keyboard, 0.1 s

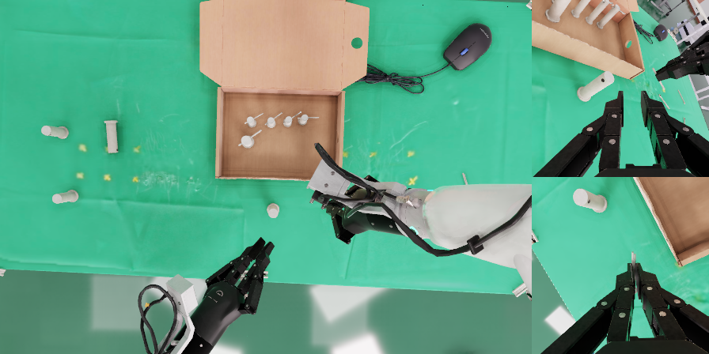R 105 779 -84, -30 95 -7, 48 21 85, 3. L -15 764 -156, 57 37 73, 69 -70 -18, 19. Camera 871, -1 100 -4, 100 1 0

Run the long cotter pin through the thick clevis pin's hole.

R> a10 r3 s4 k4 e10 j4 x3 L> a1 w1 x1
